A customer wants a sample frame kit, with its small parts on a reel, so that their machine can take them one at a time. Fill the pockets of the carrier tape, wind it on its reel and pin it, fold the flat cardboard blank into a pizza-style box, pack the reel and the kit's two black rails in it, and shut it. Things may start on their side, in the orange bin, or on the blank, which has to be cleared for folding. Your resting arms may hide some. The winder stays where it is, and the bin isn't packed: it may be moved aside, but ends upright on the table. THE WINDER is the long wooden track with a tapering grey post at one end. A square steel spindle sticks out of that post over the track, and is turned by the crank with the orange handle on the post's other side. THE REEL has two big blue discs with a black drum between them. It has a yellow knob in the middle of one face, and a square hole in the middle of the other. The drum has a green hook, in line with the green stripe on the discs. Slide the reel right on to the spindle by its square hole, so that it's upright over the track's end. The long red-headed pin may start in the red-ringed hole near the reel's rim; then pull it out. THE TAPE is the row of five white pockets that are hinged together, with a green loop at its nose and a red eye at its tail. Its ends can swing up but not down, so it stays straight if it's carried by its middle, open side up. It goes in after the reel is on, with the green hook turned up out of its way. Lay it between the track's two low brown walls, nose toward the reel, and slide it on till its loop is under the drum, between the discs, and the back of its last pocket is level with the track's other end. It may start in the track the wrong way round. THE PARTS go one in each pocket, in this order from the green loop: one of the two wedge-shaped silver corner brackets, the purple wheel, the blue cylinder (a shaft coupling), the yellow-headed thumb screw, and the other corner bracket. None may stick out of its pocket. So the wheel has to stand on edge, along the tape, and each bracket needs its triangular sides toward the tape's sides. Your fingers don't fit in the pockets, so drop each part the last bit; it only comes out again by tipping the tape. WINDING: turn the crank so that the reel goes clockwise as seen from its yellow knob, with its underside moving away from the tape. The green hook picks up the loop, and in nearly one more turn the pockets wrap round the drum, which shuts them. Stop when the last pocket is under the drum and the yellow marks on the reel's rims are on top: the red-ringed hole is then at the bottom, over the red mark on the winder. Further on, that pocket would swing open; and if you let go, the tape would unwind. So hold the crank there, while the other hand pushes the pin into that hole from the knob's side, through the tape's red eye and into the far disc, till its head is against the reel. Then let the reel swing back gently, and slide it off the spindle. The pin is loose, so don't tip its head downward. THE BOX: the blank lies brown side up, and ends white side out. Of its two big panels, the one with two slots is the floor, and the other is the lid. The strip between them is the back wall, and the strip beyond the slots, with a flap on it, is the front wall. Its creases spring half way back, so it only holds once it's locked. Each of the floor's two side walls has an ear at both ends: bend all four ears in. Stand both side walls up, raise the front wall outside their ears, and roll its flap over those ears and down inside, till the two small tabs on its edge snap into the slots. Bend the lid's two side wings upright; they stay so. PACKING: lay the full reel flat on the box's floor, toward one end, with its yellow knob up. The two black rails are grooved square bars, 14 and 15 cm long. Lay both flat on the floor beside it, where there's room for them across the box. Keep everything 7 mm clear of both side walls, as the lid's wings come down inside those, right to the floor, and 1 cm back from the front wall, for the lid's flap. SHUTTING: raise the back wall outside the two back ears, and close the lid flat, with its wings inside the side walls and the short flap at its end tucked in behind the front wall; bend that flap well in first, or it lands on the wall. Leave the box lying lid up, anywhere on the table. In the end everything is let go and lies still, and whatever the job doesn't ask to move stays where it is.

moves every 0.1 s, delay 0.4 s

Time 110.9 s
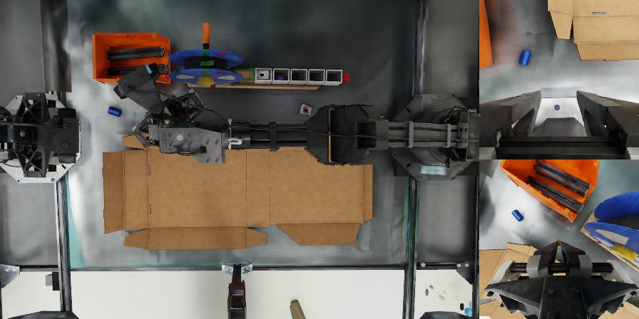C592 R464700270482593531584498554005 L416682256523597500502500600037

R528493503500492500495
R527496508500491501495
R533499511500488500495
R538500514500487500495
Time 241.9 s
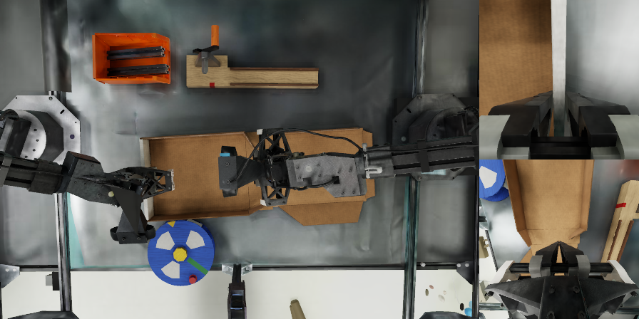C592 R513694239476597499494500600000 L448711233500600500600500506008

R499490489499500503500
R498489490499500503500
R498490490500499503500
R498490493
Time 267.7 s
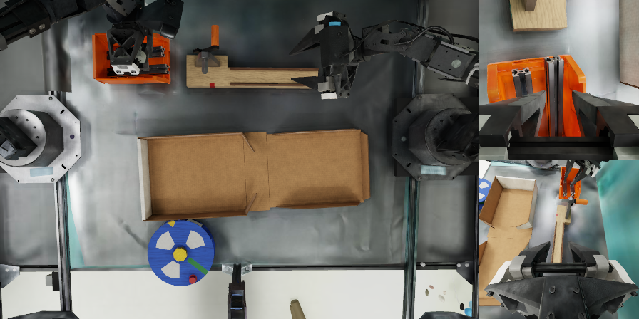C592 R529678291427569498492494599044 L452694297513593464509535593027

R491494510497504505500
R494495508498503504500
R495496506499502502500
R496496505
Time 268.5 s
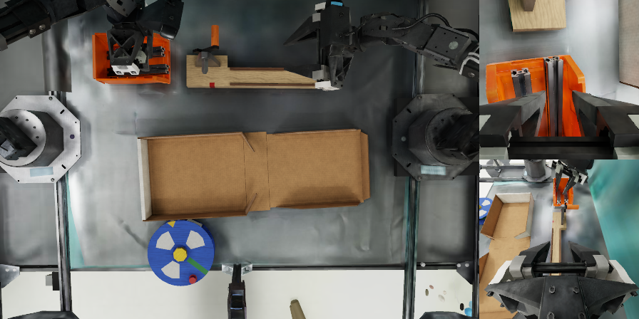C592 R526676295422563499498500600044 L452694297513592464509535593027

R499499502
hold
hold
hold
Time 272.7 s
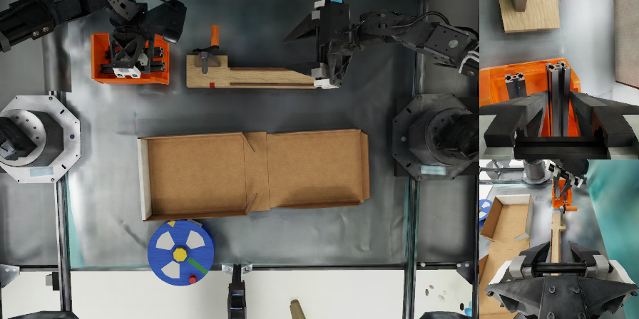C592 R525675296422562499499500600044 L452693295511592463510536593022

L502489506502498498490
L502490506502498498490
L502491506502498498490
L503491505502499498490
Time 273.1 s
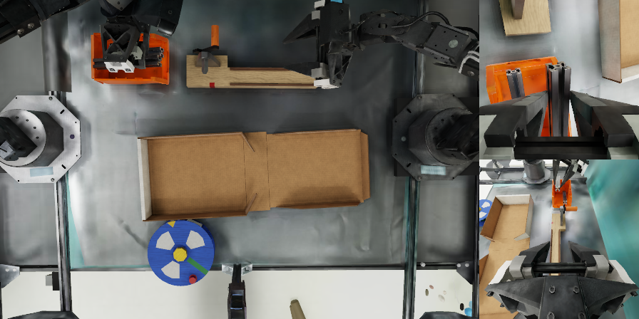C592 R525675296422562499499500600044 L452683296511592463510536593022

L502493504
L501495503
L500498501
hold
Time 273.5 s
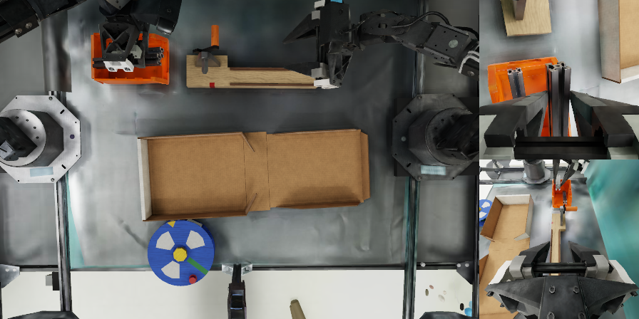C592 R525675296422562499499500600044 L453682296512592464510535593022

hold
hold
L505486496500495501490
L510473491500491502490
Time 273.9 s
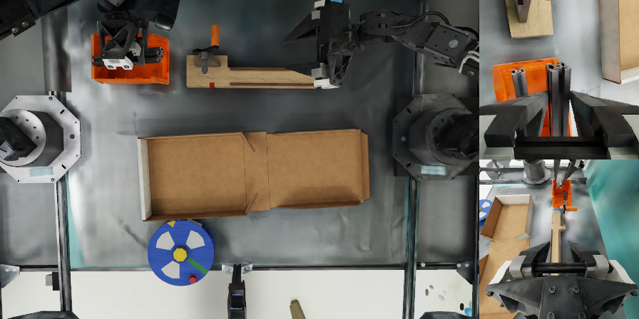C592 R525675296422562499499500600044 L453681297513593464510535593022

L517480483500487502490
L521494475500484503490
L525505472500482503490
L523509471499481504490
L522511471499481504490
L521512471499481504490
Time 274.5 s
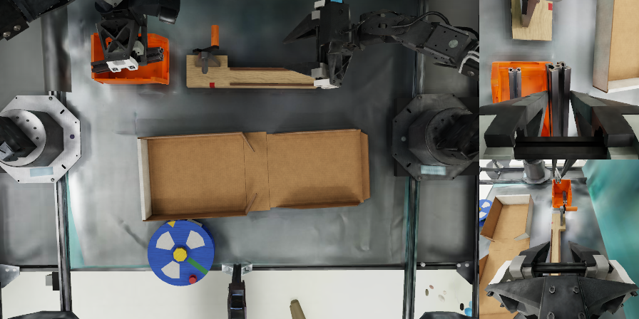C592 R525675296422562499499500600044 L456674294516593467494534594022

L521512471499481503490
L521512472498481503490
L520512472498481503490
L520513473498480504490
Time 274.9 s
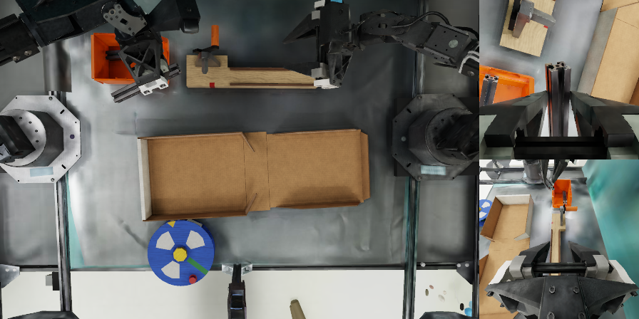C592 R525675296422562499499500600044 L466676284521594472465533587021

L520515472498480504490
L520516472498481504490
L520516473498481503490
L520516473498481503490
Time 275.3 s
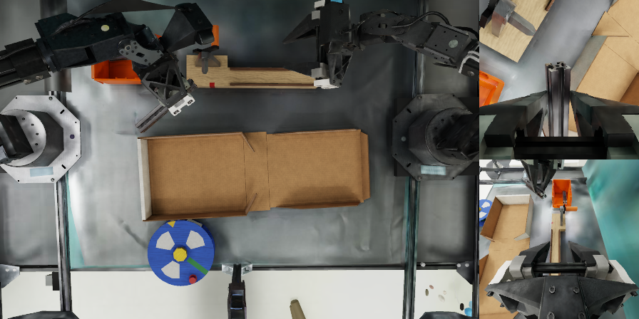C592 R525675296422562499499500600044 L473678277525594476444534576021

L521515473498481503490
L522514473498482502490
L523512474498482501490
L524511475498481500490
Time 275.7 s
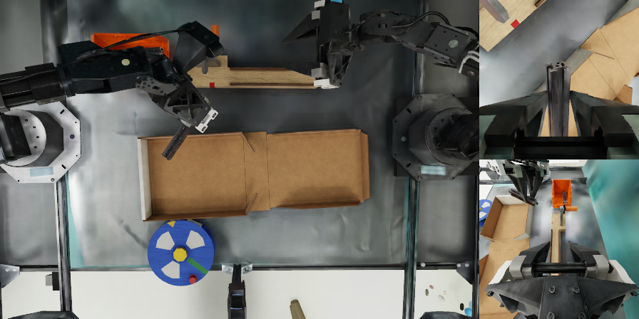C592 R525675296422562499499500600044 L482681266529594481423535553021

L524511475498481500490
L524511475498481500490
L524512474498482500490
L524512474498482500490
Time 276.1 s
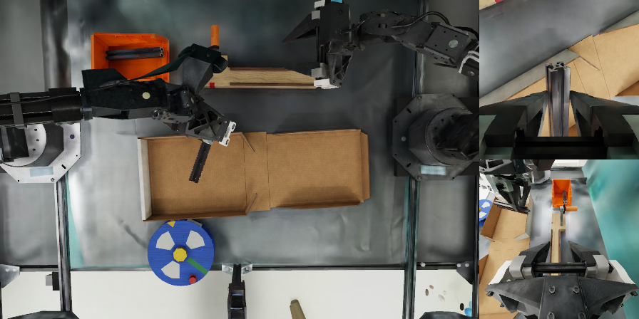C592 R525675296422562499499500600044 L488684259531594484412535532021

L517520480499488500490
L511526488500494500490
L506527494
L502519497
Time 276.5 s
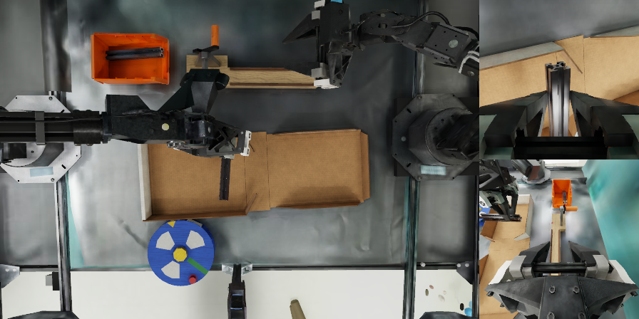C592 R525675296422562499499500600044 L497687249535593490406535501021

L498519497
L496520498
L495521498
L495520497
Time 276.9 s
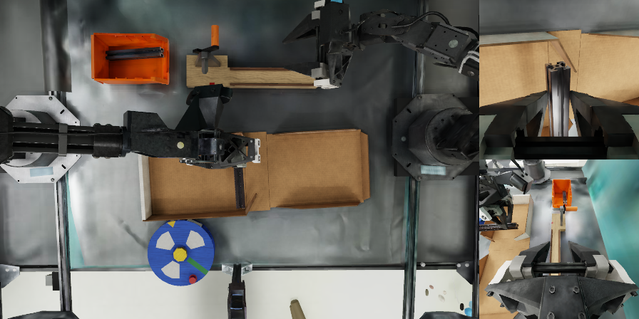C592 R525675296422562499499500600044 L502693246537592491407537495021

L495518497
L495517497
L494517497
L494516497
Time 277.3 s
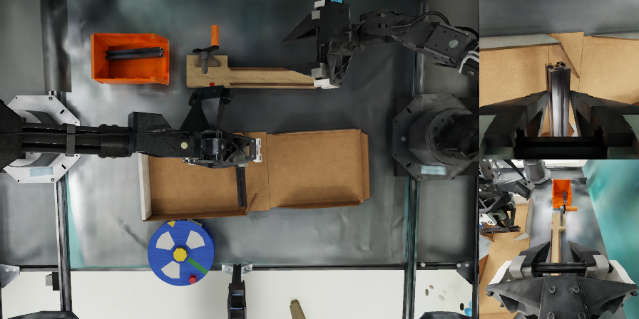C592 R525675296422562499499500600044 L502697246537592491407537495021

L494514497
L495511497
L494509497
L494508497
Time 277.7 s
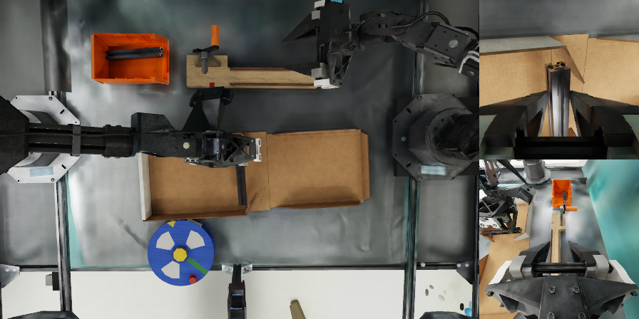C592 R525675296422562499499500600044 L502700246537592491407537494021

L494508497
L494508497
L496506498
L498504499
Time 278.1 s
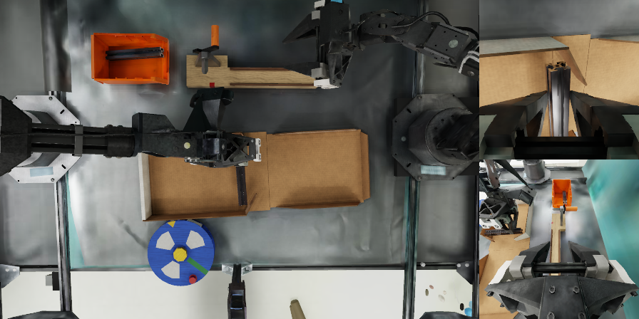C592 R525675296422562499499500600044 L502700246537592491407537494021

L499502500
L499501500
hold
hold
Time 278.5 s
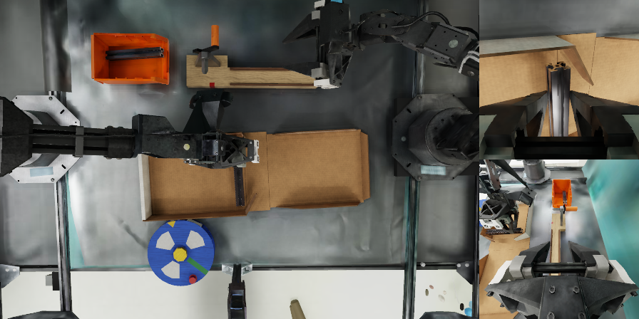C592 R525675296422562499499500600044 L501702246536593491407535496021

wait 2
L501506499
L502511498
L502511497
L501510498
L500510499
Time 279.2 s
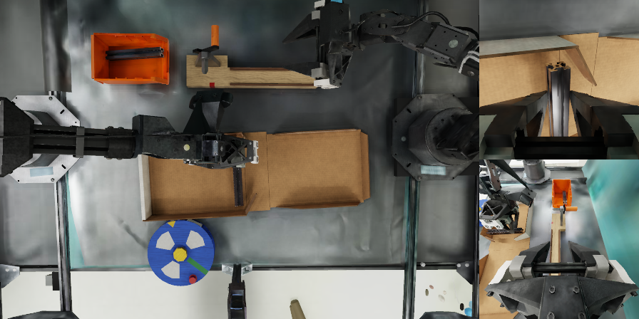C592 R525675296422562499499500600044 L501703245536593491407535496021

L500510500
L500509500
L500507500
L500507500
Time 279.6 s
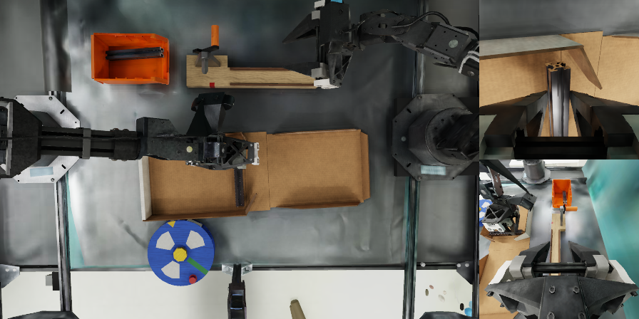C592 R525675296422562499499500600044 L501706245536593491407535497021

L500507500
L500506500
L500504500
L500502500
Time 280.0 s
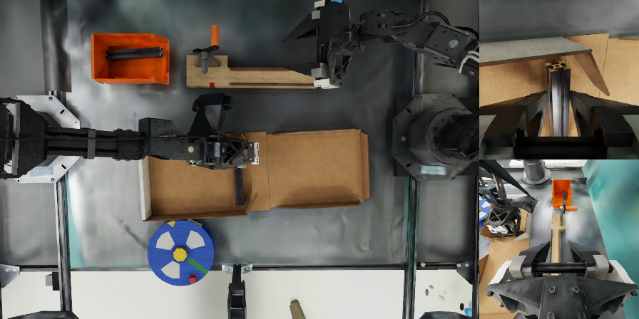C592 R525675296422562499499500600044 L501709245536593492407535496021

hold
hold
hold
hold
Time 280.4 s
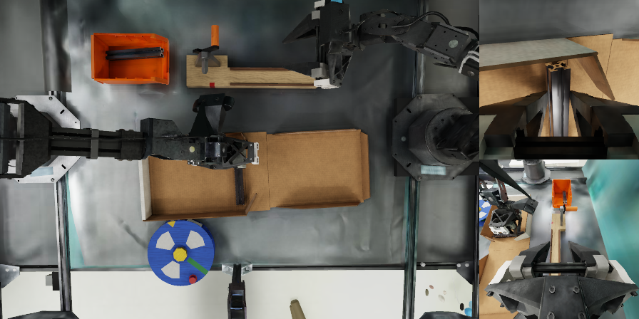C592 R525675296422562499499500600044 L501710245536593492407536496021

hold
L500500500500501499514
L500500500500501499509
L499501500500500500506
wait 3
L497483501
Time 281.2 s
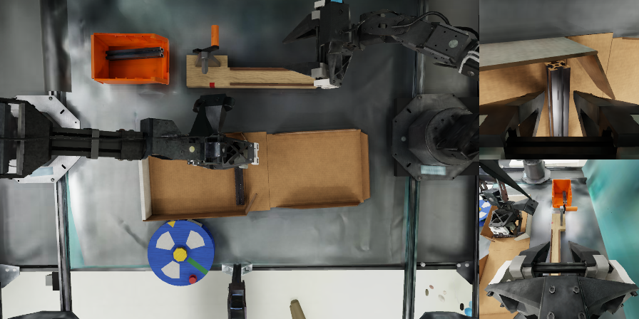C592 R525675296422562499499500600044 L501711245536593491407536497029

L496466501
L494453503502504500500
L495449506505507499500
L497456509508512499500
L496465511511516500500
L496473512512518500500
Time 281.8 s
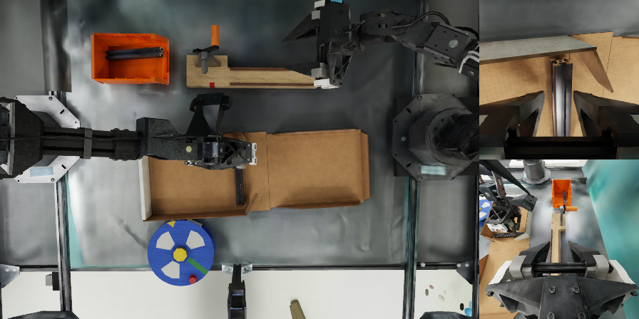C592 R525675296422562499499500600044 L498704245533594491406533498029

L497477512512518500500
L496478513512518500500
L495478514512518500500
L492478517512518500500
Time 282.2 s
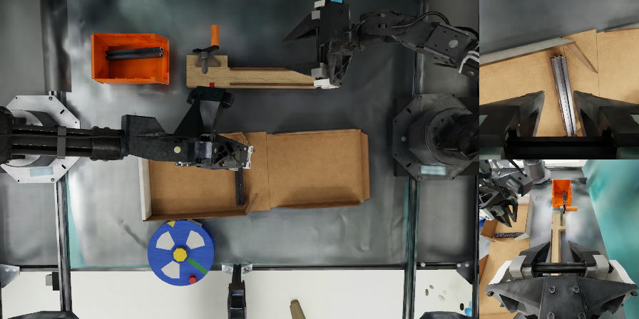C592 R525675296422562499499500600044 L495695247530595496406530516029

L489479520512518500500
L483481526511517501500
L477485533511515503500
L482490527507510502500
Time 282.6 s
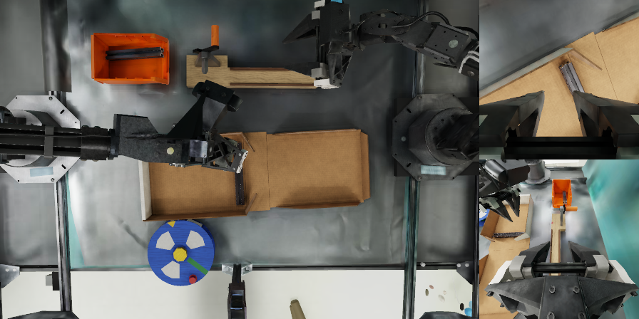C592 R525675296422562499499500600044 L491690252526596504413522545029

L481491527506508502500
L478491528506509502500
L473490533507510503500
L482493525505506501500
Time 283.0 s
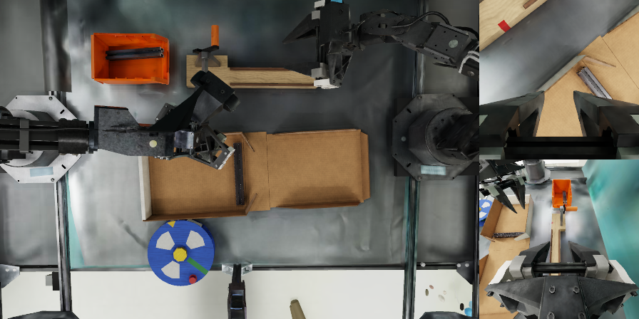C592 R525675296422562499499500600044 L485685260525596511424513563029

L481494525505506502500
L478494527505508502500
L474492533506509503500
L482494525504505502500
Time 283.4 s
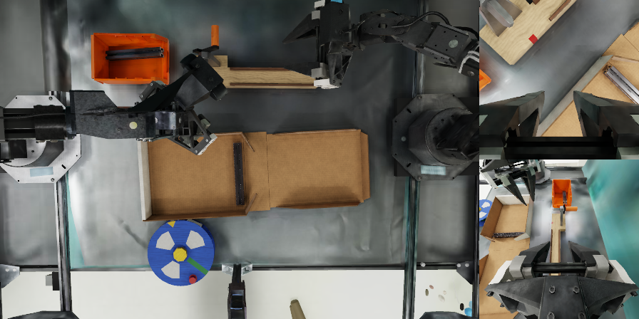C592 R525675296422562499499500600044 L477683269523596515431506572029

L481495524505506502500
L478495526506509503500
L474494532507510503500
L472496535508512505500
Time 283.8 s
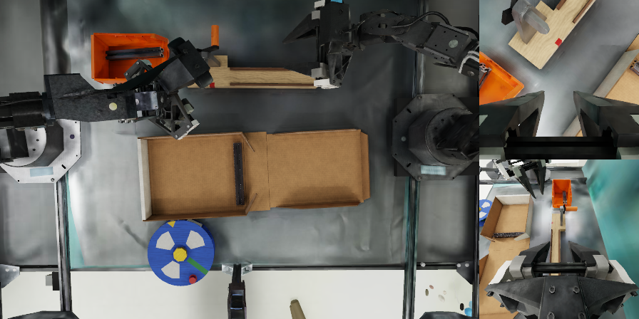C592 R525675296422562499499500600044 L470682277522596517438500579029

L471499534509515506500
L475502530509516507500
L480505526510516507500
L484509521510516508500
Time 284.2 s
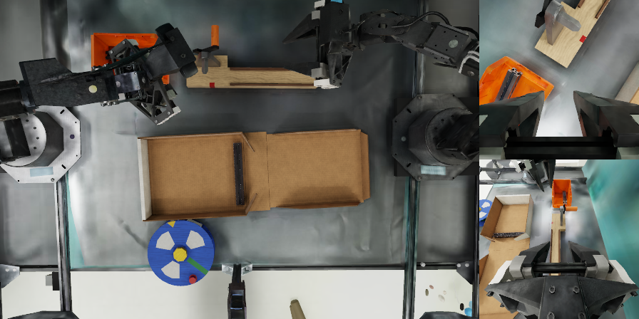C592 R525675296422562499499500600044 L461680287520595523452490587029

L486511519509516508500
L490515517508513507500
L492517515506510505500
L495518512504507504500
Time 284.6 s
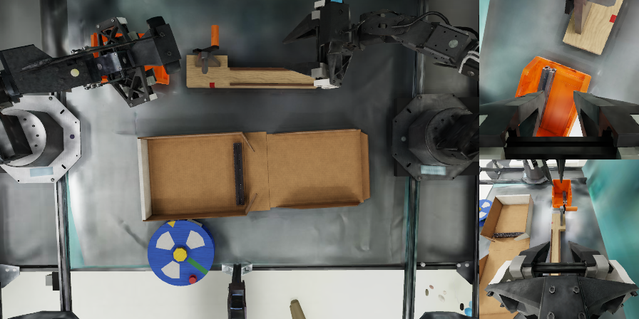C592 R525675296422562499499500600044 L454682295517594529470477593029

L497513508502503503500
L499511506
L500511505
L500512504
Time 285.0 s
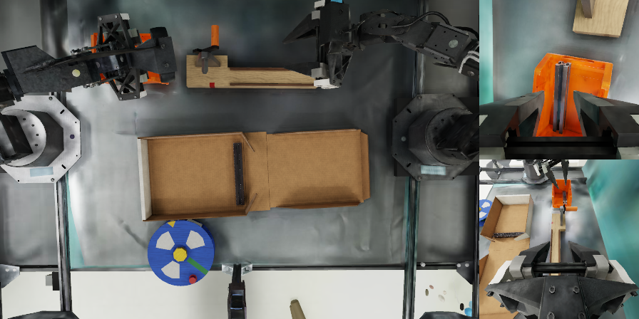C592 R525675296422562499499500600044 L451687301515592535489466593029

L499512504
L499511504
L500511504
L500510504
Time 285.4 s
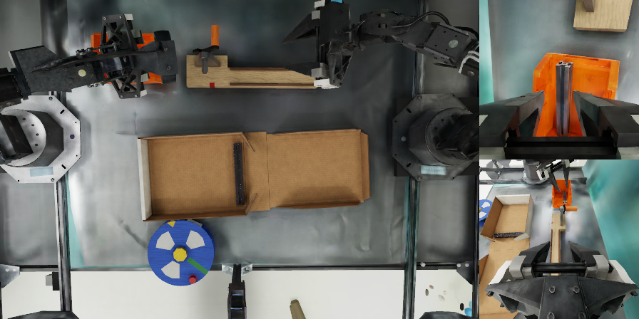C592 R525675296422562499499500600044 L451690302514592536492465593029

L499507504
L499504503
L498503503
L499503503
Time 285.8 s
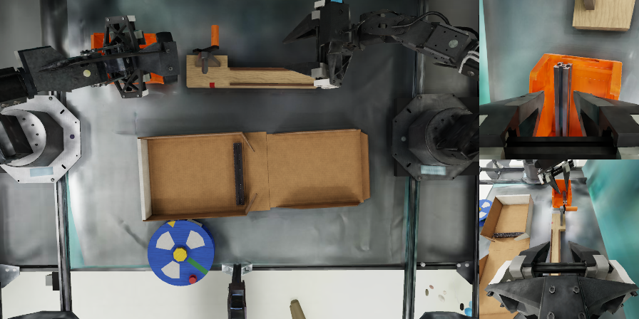C592 R525675296422562499499500600044 L451693302514592536492465593029

L499503503
L499503502
L499502502
hold
hold
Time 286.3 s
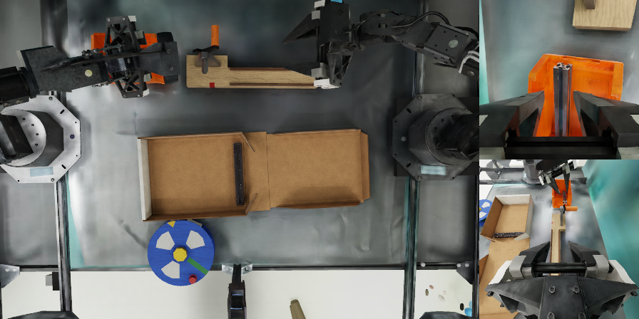C592 R525675296422562499499500600044 L451694302514592536492465593029

hold
hold
hold
L501506501
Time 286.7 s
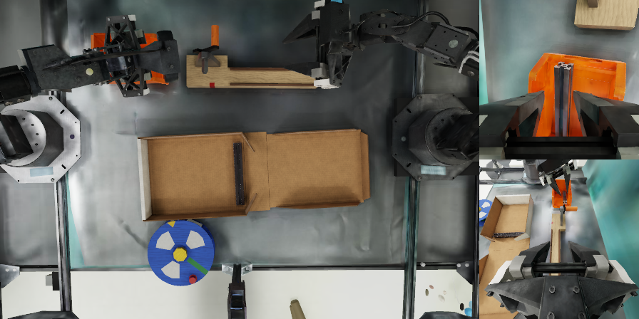C592 R525675296422562499499500600044 L451694303514592536491465593029

L501512502
L500510501
L500510502
L500510502
L500509501
L500508501
L500508502
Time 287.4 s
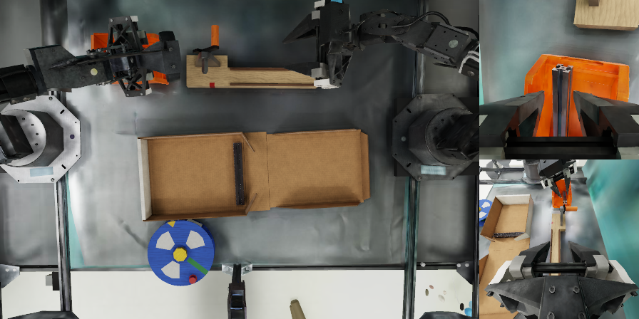C592 R525675296422562499499500600044 L451698303514592536491465593029

L500506501
L500506501
L499507501
L499505501
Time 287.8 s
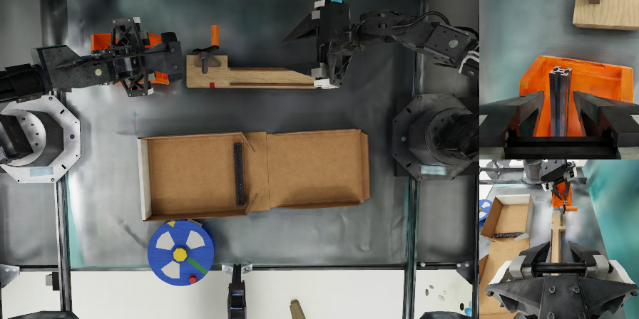C592 R525675296422562499499500600044 L451701304514592536491465593029

L499503501
hold
hold
hold
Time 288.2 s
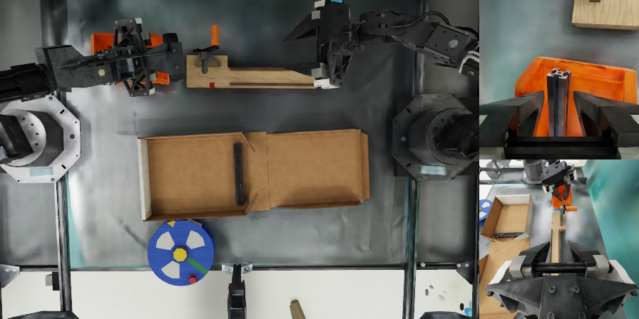C592 R525675296422562499499500600044 L452703304514592536491465593029

hold
L499500500500500500471
L500500500500500500471
L500500500500500500480
L500500500500500500480
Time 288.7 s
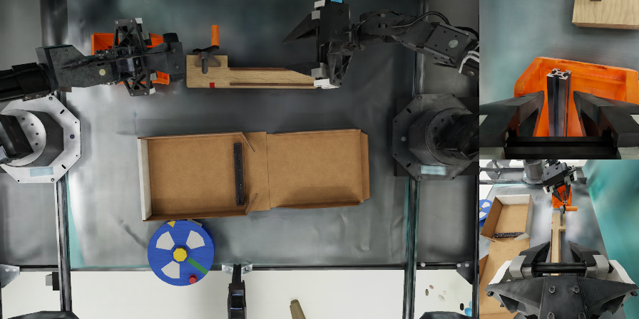C592 R525675296422562499499500600044 L451703305514592536491465593029

L500500500500500500480
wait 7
L501491498
L503481496
L505470495
L509462496501502498490
L509447497501502497490
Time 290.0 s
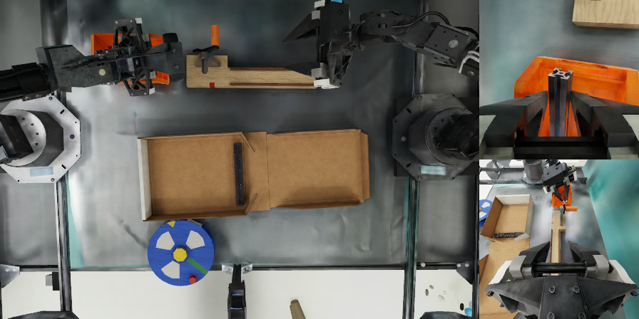C592 R525675296422562499499500600044 L451703304513593536490465593022

L508436498501502497490
L512439490501506498490
L516449481501511500490
L522470470500517502490
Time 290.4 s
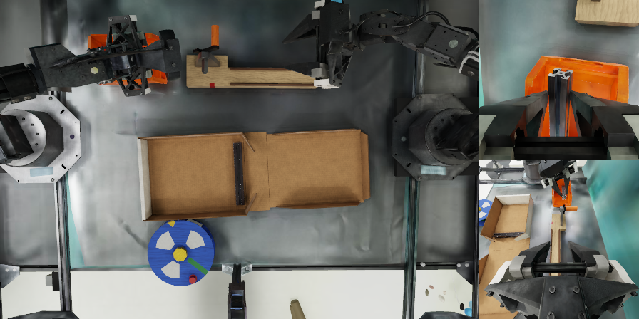C592 R525675296422562499499500600044 L450695303511593535490466593022

L525487465500520502490
L520495473500516501490
L520498472501516501490
L522500469501518501490
